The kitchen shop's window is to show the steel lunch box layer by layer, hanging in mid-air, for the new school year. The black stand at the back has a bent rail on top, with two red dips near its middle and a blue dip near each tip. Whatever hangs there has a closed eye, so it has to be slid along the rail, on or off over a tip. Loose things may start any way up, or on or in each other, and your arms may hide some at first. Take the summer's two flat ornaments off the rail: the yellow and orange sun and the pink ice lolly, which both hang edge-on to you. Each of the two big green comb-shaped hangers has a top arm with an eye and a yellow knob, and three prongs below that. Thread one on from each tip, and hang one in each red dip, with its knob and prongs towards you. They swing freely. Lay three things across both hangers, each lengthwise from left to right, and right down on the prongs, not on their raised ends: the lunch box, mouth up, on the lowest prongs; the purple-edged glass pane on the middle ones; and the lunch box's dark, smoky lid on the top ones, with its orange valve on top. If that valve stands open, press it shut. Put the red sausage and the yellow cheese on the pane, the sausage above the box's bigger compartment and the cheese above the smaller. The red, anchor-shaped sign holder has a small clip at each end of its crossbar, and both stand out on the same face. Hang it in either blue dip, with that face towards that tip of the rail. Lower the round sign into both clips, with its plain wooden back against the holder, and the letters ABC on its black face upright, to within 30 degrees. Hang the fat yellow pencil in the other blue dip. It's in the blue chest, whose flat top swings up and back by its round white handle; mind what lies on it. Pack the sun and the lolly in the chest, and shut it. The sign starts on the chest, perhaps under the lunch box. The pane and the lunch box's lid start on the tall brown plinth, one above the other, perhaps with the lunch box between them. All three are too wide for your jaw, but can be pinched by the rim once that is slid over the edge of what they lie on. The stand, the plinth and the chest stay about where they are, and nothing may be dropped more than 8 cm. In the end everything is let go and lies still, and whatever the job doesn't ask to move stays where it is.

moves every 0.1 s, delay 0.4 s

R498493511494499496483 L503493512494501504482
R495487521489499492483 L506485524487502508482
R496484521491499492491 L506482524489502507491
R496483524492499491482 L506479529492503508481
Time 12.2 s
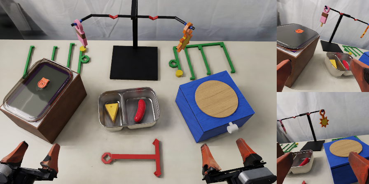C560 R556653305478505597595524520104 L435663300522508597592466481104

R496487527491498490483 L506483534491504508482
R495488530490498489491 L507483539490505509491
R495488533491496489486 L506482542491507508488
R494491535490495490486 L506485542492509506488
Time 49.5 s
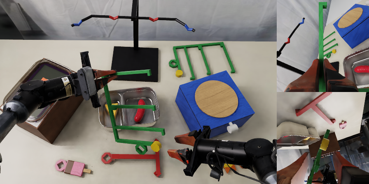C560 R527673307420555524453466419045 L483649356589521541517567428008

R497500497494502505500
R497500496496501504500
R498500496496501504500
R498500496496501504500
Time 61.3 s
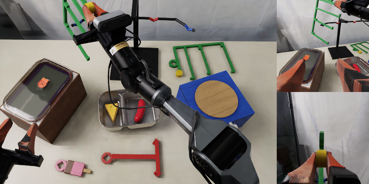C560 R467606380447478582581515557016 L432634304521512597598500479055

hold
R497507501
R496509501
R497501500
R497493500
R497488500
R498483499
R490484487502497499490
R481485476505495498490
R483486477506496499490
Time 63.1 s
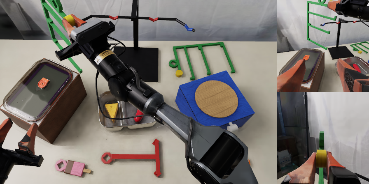C560 R453610368436487575576503565016 L432634304521512597598500479055

R497526510502500494490
R495528510500500495490
R497519508
R498522510497501500490
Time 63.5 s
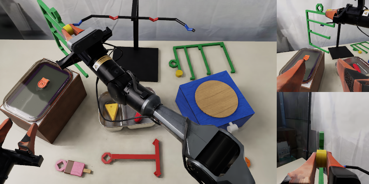C560 R451618369434492575575496566016 L432634304521512597598500479055

R499522511496502502490
R500518510497502502490
R502516511497502503490
R504513510497502503490
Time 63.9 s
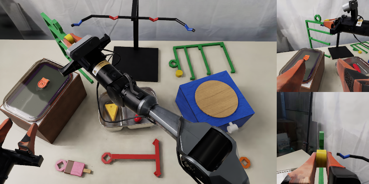C560 R449629371433499574574492567016 L432634304521512597598500479055

R505510510498503503490
R506508510499503502490
R506506510500503502490
R506505510500502502490
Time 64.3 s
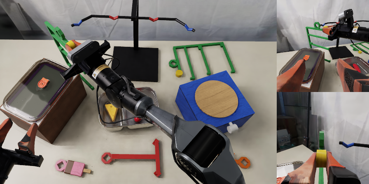C560 R448638373433504575574497567016 L432634304521512597598500479055

R505501508501502502490
R504498510503503503490
R503495511504503503490
R502494512505503504490
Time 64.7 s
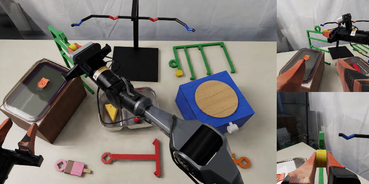C560 R449642374434507575575499566016 L432634304521512597598500479055

R502489513506503505490
R503485511507503505490
R504484509506503505490
R505483508506503505490
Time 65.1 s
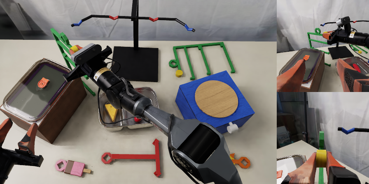C560 R449646375435509576576501565016 L432634304521512597598500479055

R505484507506502504490
R504484506506502504490
R504485506505502503490
R504487505504502503490
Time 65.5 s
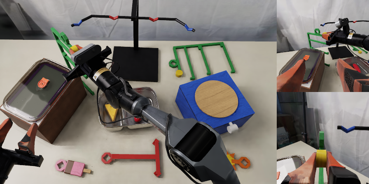C560 R448647377436508576577501564016 L432634304521512597598500479055

R503492504503501502490
R502497502
hold
hold
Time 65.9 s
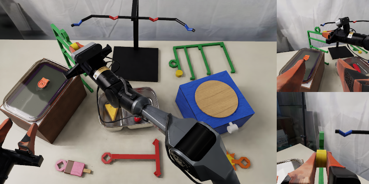C560 R449644378437504577577501563016 L432634304521512597598500479055

R499501499
R499501499
hold
hold
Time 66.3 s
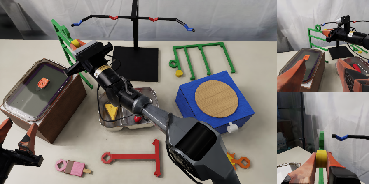C560 R450642379437501578578501563016 L432634304521512597598500479055

R499498498
R498495497500500501490
R498494497501501501490
R500494499500503502490
R502495500500506502490
R505495502499508502490
R506496503499508502490
R505497502500506501490
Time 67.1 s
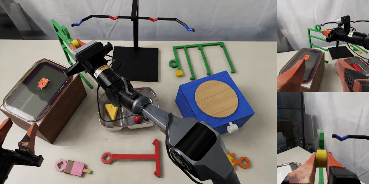C560 R450642379438501578578501562016 L432634304521512597598500479055

R505498502500505501490
R505499503500506500490
R504499502500505499490
R505500503500505499490
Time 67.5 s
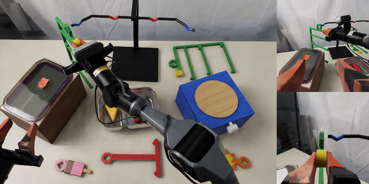C560 R451641380444501583583503556016 L432634304521512597598500479055

R505500503500505499490
R504500503500504499490
R504500503500504499490
R504500503
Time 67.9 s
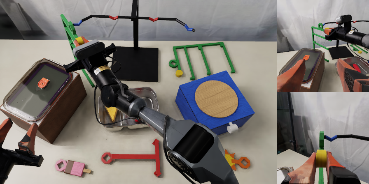C560 R454641382449501586586503551016 L432634304521512597598500479055

R505500504500503500490
R505500504
R505500504500503500490
R506500505500503500490
